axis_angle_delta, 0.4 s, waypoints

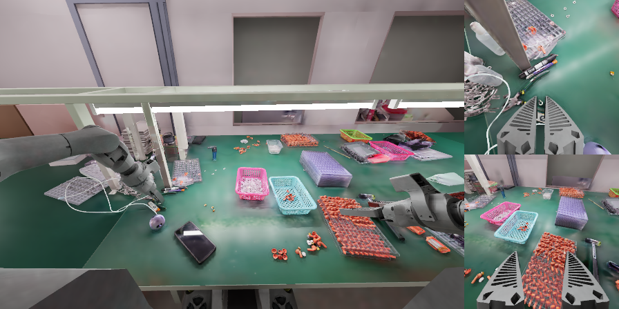R 166 -420 131, 71 18 -68, 25 -97 0, 118. L 331 380 20, 31 -14 -94, -43 -90 0, 19. Base. Camera -242 24 570, 88 0 -47, 0 -100 -1

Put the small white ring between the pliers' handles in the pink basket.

right rotation: 0.28 0.95 0.13 0.1
left position: 0.1 0.0 -0.2; rotation: -0.03 0.38 0.92 0.3; gripper: 2.1
base: 0.0 0.0 0.0
